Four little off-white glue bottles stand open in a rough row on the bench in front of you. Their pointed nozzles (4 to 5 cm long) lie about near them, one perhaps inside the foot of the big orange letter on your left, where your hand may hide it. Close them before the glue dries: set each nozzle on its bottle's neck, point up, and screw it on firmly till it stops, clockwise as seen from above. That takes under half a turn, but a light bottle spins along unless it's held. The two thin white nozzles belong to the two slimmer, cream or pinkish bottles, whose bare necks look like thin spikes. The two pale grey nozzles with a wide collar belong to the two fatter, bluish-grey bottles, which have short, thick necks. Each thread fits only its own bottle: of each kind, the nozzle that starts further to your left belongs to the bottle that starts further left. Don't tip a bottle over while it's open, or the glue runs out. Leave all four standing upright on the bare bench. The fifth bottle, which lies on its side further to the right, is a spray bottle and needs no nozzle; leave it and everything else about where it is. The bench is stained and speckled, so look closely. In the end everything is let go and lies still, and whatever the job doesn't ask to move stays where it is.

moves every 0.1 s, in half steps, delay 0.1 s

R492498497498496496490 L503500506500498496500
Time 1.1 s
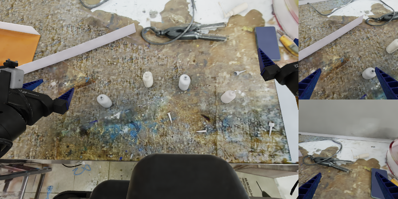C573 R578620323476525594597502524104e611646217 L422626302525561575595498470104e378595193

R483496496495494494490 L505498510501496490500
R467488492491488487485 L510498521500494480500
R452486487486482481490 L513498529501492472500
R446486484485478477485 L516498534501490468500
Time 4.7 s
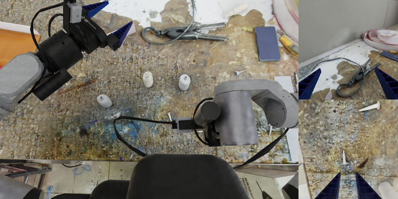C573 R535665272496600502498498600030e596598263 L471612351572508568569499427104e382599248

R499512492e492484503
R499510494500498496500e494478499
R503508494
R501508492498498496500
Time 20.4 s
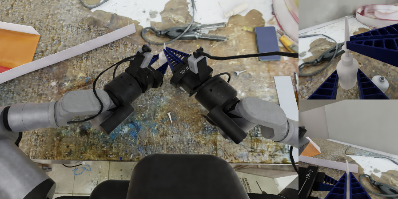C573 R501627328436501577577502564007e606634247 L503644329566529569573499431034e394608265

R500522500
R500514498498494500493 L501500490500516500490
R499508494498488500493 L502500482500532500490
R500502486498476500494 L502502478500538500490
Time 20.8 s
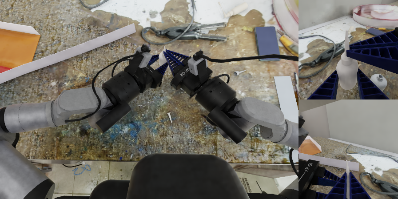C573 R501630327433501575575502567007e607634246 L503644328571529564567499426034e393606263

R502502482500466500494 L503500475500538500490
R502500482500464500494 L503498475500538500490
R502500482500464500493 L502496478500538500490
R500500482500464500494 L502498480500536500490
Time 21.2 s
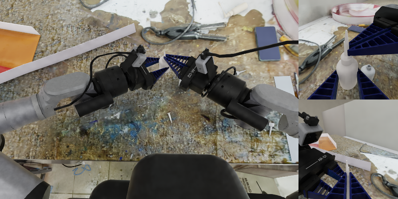C573 R501631323417502556556503583007e612622243 L503644323586529542544499410034e391600260

R500502482500464500494 L500498480500536500490
R500502482500462500494 L502498480500538500490
R500502482500462498494 L500498482502538500490
R500502482500464498494 L500498484502536500490
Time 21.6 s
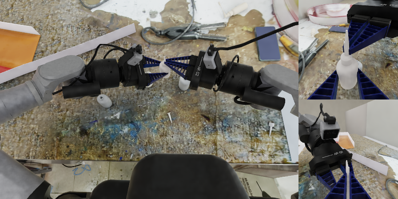C573 R501631318405501531531503595007e611610247 L504644318594529517518498402034e395595263

R500502482500464500494 L500498484500534500490
R498502482500464500494 L498498486500534500490
R498502482500464500494 L498496486502534500490
R498502482500462500494 L499496488502534500490
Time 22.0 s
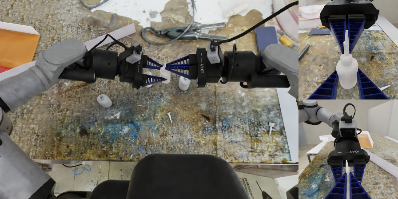C573 R500631313400501504504502600007e605610255 L504644312595529490490498400034e402596269

R498502482500462498494 L499498488500534500490e544536537
R499502490500474498494 L499496492500534500490e550540537
R499500494500484500494 L499494494500532498490
R500506498500494500494 L500496500502518498490
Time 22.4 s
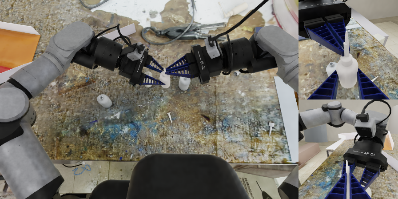C573 R500631309402502481481503598007e597612264 L503644308589530465464498407034e411602276

R500510504 L501498506
R501508506500506500493 L502496514500482498490
R501506508500512500493 L502494520500468498490
R499504510500524500493 L502492520500462498490
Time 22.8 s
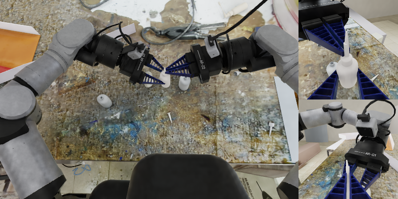C573 R500632311402501483483502598007e597612264 L503645309590530468466499406034e412603277

R500506514498532498493 L502494522500462498490
R501504512498534500493 L502494518498464498490
R502504514498536500493 L500494518498464498490
R502506514498536500494 L500496518500464500490
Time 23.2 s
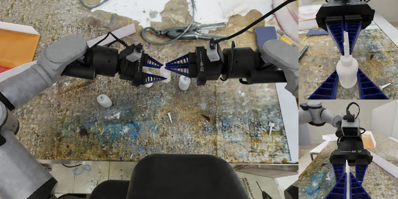C573 R500631315400501507507502600007e605611255 L504645314595529493493499400034e401599269

R502506516498538500493 L500496518500464500490
R502504516498538500494 L500494518500464498490
R502504516498538498494 L502494518500464498490
R502504518498538498494 L502494518500464500490
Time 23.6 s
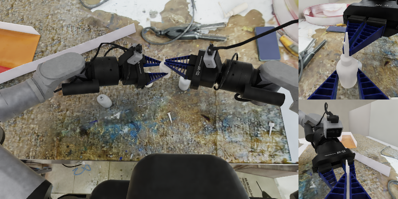C573 R500632319406501534534502594007e611612247 L504645319594529519521498402034e394597263

R502504518498536500494 L500494516502464500490
R502504518496536502493 L500494516502464498490
R504504520496538502493 L502494516500466498490
R504502522498540500493 L504494516500466498490
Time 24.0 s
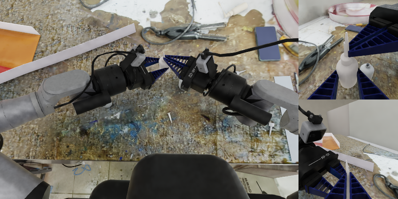C573 R500632323418501557557502582008e612624243 L503645324585530544547499412034e391600260

R504504522498540500493 L504494516500464498490
R504502514498528502493e460578504 L504494514500466500490
R503504510498518502492e470554503 L505494513502466500490
R502502504498508500492 L505494508502480500490
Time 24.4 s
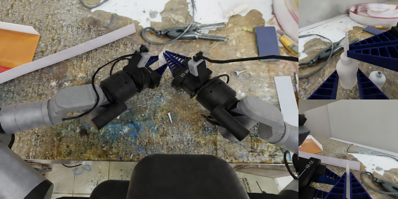C573 R501632328434501575575502566008e605641244 L503645328570530565569499427034e392605263

R500500498 L504494500
R500496498 L502494500
R500492498 L502494500
R498490498 L502494500
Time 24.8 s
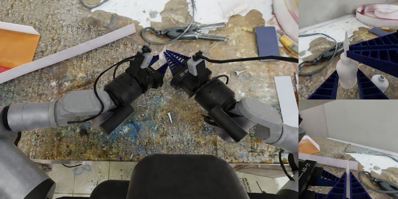C573 R501631328436502577577502564008e604642245 L503645329566530569573499431034e394607265

R498488498 L502496500
R498486498
R498484498
R498484496
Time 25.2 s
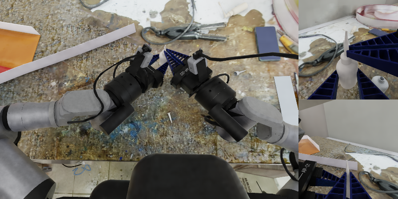C573 R502630328436503577577503564008e604641245 L503644329566529569573499431034e394607265

R498486496
R496488496 L500504498
R496488496 L498504498
R496488496 L498504498
R496490496 L500506498
R498490498 L500506498
R498492498 L500506498
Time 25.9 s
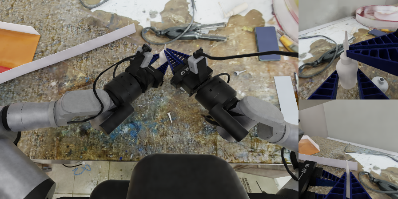C573 R502630328436503577577503564008e604640246 L503643329566528569572500431034e394606265

R498494498 L500508498
R498494498 L498510498
R498494498 L498510498
R496496498 L498510498
R496496498 L498510498
R498496498 L498510498
R498496498 L498510498
R498496498 L498510498
R498496498 L498510498
R498496498 L498510498
R498496498 L498510498
R498496498502500502514 L498510498
R498496498502500502514 L498510498
R498500498500500500510 L498510498
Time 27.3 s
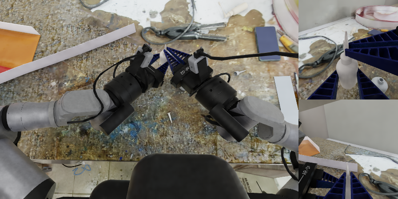C573 R501627328435501576576502564015e604640246 L504643328567529569572499431034e394606265

R507518505496502498500 L494502505
R504514504 L494502505
R504512504 L496500504
R498510504498498498500 L497500492500514500490
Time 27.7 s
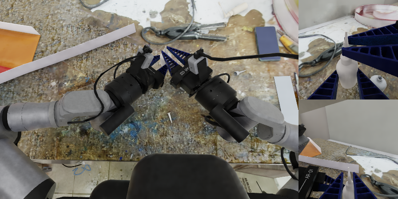C573 R501628327435501576576503565020e604640246 L504644328567529569572499431034e394606265

R492510503498494498500 L500500478500530500490
R493508491500488500500 L493500477500534500490
R497510476500482500500 L495500476500534500490
R501512470500478500500 L496498478500534500490
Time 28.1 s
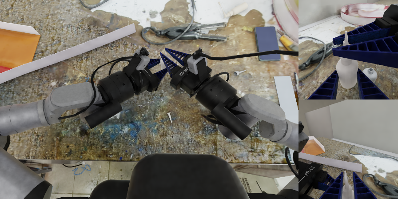C573 R499629326430501572572503570020e606637245 L504644323580529553556498417034e390603260

R500510466500474500500 L498498478500534500490
R500508466500474498500 L496498478502534500490
R501504468500476498500 L496498478502534500490
R500502466500474500500 L496498478502534502490
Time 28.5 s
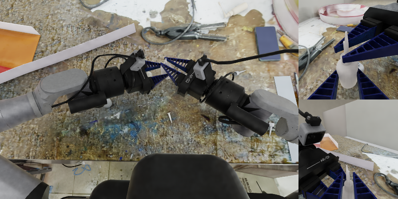C573 R499630318418501557557503582020e612626241 L504644317591529530532498405034e391597259

R500502466500474500500 L497498476502534502490
R501502470500478498500 L497498476500534500490
R499502472500480498500 L498500478500534500490
R500502482500484500500 L498500478502534500490
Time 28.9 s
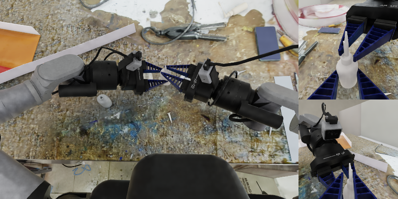C573 R498630311409501542542503591020e615614240 L504644311596529506506498400034e395595263

R501502488500490500500 L497500476500534500490
R502502496500496500479 L499500488500520500490
R502500498500498500479
R500500500500500500491
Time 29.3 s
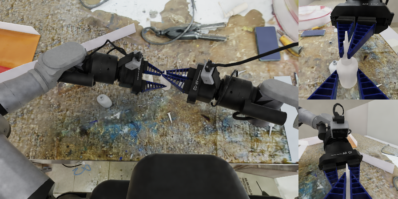C573 R498631309407501536536503593008e614610241 L503644307595529488488498401034e399596267

R500500500500500500493
R500500500500500500493
R500500500500500500493
R500502504500504500493 L502498514500486500490
R501504508500506500493 L501498526500470500490
R500502514500512500493 L499498530500462500490
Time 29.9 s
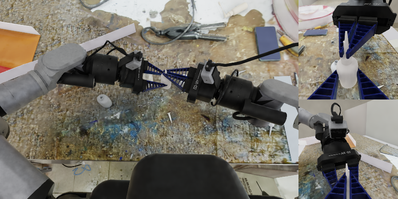C573 R499631311408502539539502592007e614612241 L504644309596529497497498400034e397596265

R498500520500518500493 L497496532500462500490
R497500525498522502493 L497496532500462500490
R497500528498524502493 L499496532500462500490e476512479
R499500528498524502493 L499496530500464500490e480518484
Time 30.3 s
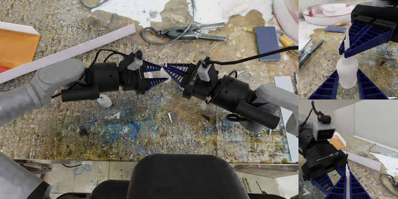C573 R499631316414502551551502586008e614620240 L504645315593530520522498402034e393595261

R499498530500524502493 L501494528502464498490
R499498530500524502493 L501494526502464498490
R501498530498524502493 L500494522500468498490
R502500518498516500493 L503496512500482498490
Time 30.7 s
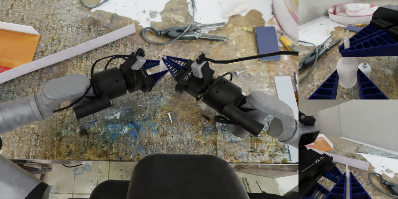C573 R499631323425501566566502575008e609635242 L503644322585529545547499412034e390600259

R502500516498512500493 L503498510500482500490
R502500520500514500493 L503498512500478500490
R502500518500512500493e473538507 L505496511500480498490e505528511
R503500510500508500492 L504496504500490498490e503524508
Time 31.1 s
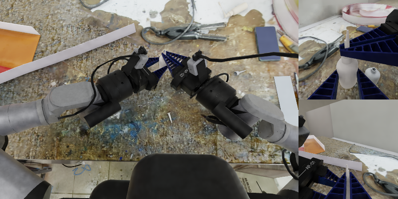C573 R500631327432502573573502568008e604642244 L503644326576529558560499420033e390603260

R503500506 L504498502500492498490
R503500506500504500492 L505498506500490500490
R501500506 L503498508500488500490
R500500504500504500492 L503496508500486500490
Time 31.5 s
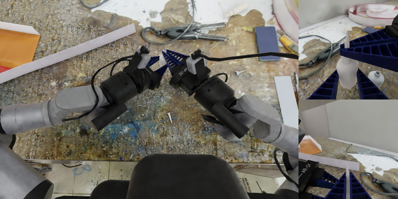C573 R500631328434502575575502566008e602646244 L503644327572529563566499425033e392606262

R498498504 L501496510500486500490
L501496506500492498490
L500496504
R498500496
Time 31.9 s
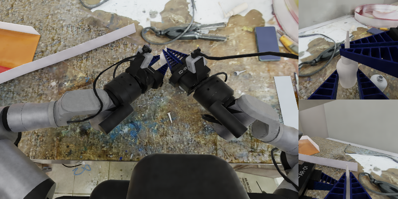C573 R501631330436502577577502564008e601646245 L504644328567529568571498430033e394608265

R498500496 L498496502
R498500496 L498496502
R498500498
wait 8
R498498498500500502519
R498496498500500502519
R500498498500500500514
L502504498
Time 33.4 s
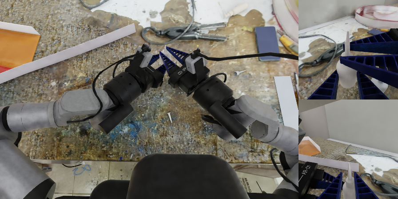C573 R500631329435501576576503565025e601647245 L503644329567529569572498431033e394608265

R510498497 L502504498
R515498490 L502504498
R530498477
R539498466500500496500
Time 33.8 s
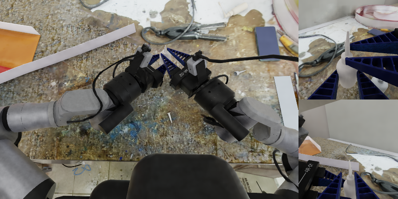C573 R502630326435501576576503565025e604644241 L503644329567529569572498431033e394608265

R544496463503494490500
R546492465506490483500
R549492473507486475500
R548488477507482471500
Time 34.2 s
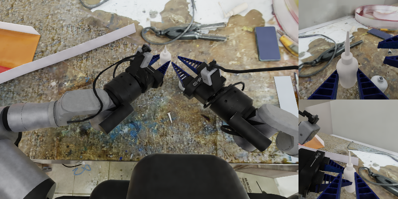C573 R509630318430506571571496570025e613631233 L503644329567529568572498430033e394608265

R552490482509480471500
R553494484509480471500
R555502484509482469500 L514496498
R553502484509482469500 L528492497
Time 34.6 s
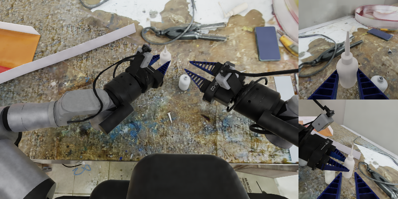C573 R518628312422517560556479580025e619600224 L504644329567529568572498431033e395608266

R549504487507482471505 L551488492502504500490
R545508485507482469505 L565488491502506502490
R537506492508488477500 L557490492
R531502491506488481500 L557496488500506500490e541524528
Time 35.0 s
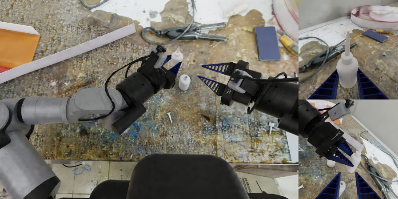C573 R526629308419530550540466585029e615583217 L514642327568529567570499429033e402609271

R533504490506488481500 L562504481500508500490e545534527
R535504492508488479500e491480487 L568504479500508498490
R535506490506488479500 L564508477500508500490
R535504490506488479500 L563512473500510500490
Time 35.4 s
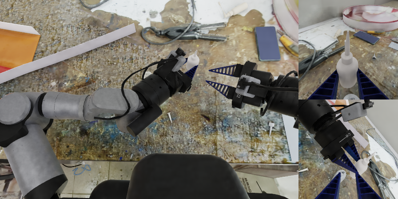C573 R532631305418539543526459587030e613578215 L527644323572529563566498425033e411614277

R535504490508486479500 L563516471502512500490
R524502497507492487500 L536510484502506500490e527526509
R524502497505494487500 L534514482500508500490e525528505
R529506489506488483500 L548522475498510500490
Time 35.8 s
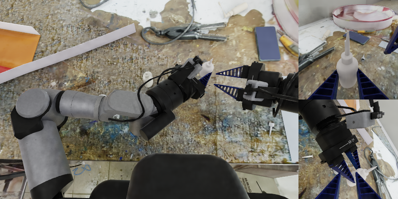C573 R537632302420547537514454588030e611575214 L538647317576529558561499421033e420619280

R535508490508486479500 L559526465500514500490
R524504497505494487500 L532516480500508500490
R522502498505492487500 L530520479500510500490
R527508489506488483500 L543528469500514500490
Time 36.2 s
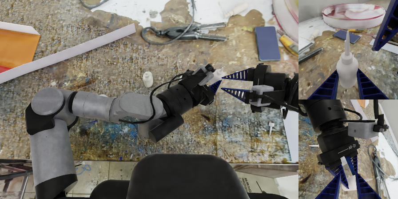C573 R542633299422554532502451587030e610573213 L547651312580529552555499416033e426623281

R535508490508486479500 L550538460500516502490
R524504495505492487500 L528522479500510500490e518528496
R524504495504492485505 L524528479500510500490e511536493
R533512486506486479505 L533538472498512500490
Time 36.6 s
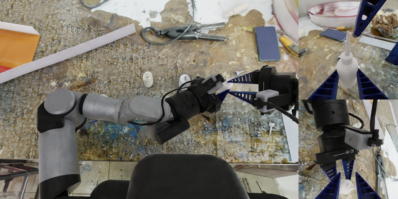C573 R546635296426561527489449585030e609571212 L555657306585529545547499412033e430628281

R533510490506488481500 L533538470498512500490
R537512488508486477500 L520538482500508500490
R546518483509480471500 L513544487500506500490
R550520480509478471500 L507540493
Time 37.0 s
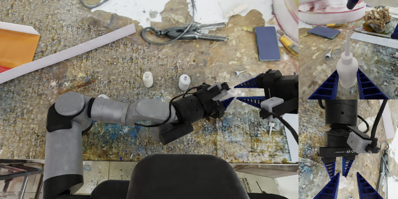C573 R553638293433571521471449581034e607569211 L560664301588529538540499409033e433634280

R548520481509480471500 L502528500
R550522480509480471500 L500516500
R548522479509478471500 L500510500e497516492
R548526479507478469500e479478490 L500502500500502500527
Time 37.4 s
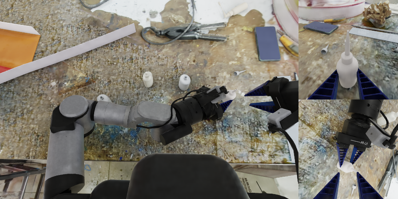C573 R563643288446583516449453572034e604566209 L561669300588530538540499408033e434638279

R546526477507478469500e477476488 L500498500500500500527
R548528477509478471500 L490494497500500500523
R548530477509478471500 L479490492500500500505
R546530479507480471500 L454488485
